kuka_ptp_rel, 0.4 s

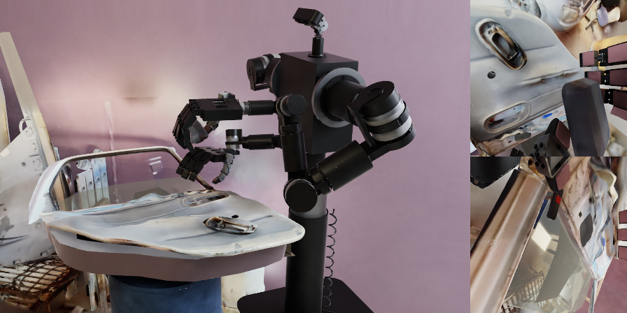R joints 84 -93 -50 -87 -71 -86 67, 351 -329 121, 5 94 -33, 100 -4 2, 109, tips -37 85 167, 45 204 222, 41 232 198, 39 249 166. L joints 33 101 115 116 18 -86 155, 504 104 486, 44 -86 -25, -78 -50 37, 63, tips -30 -94 160, -6 -176 183, -17 -194 156, -27 -201 120. Camera 949 1674 999, -32 -88 -34, -94 34 0

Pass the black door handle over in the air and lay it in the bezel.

R: PTP_REL {A1 -0.16, A2 -0.12, A3 0.71, A4 0.33, A5 0.32, A6 -0.67, A7 0.22}
R: GRIP(108.9)
L: GRIP(62.0)
